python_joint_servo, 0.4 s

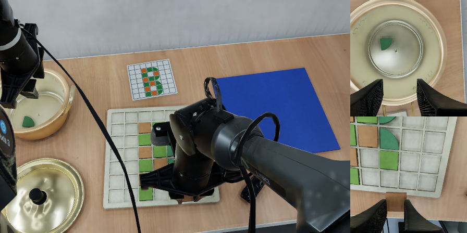R joints 24 82 -37 6 54 24, 166 -50 50, -7 5 -100, -1 -100 -5, 24. L joints 7 109 -88 0 68 -71, 396 220 116, 12 2 -99, 98 -18 12, 42. Camera -31 -5 655, 51 -6 -86, -11 -99 0
right.servo_j([0.416, 1.428, -0.650, 0.106, 0.934, 0.413])
right.gripper.move(0.024)
left.servo_j([0.123, 1.902, -1.532, 0.005, 1.184, -1.242])
left.gripper.move(0.042)

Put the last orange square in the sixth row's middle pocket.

right.servo_j([0.669, 1.466, -0.683, 0.145, 0.909, 0.673])
right.gripper.move(0.018)
